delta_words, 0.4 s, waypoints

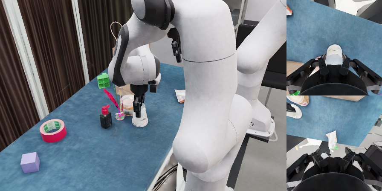R 164 536 1094, 25 97 -4, 24 -2 97, 85. L -28 697 898, 0 100 0, -20 0 -98, 57. Camera 764, -1 57 82, 100 2 0

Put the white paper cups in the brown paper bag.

R right 15 down 80 near 18 tipnear 3 ccw 3 tipright 6 open 1 L left 1 up 41 away 2 cw 1 close 1
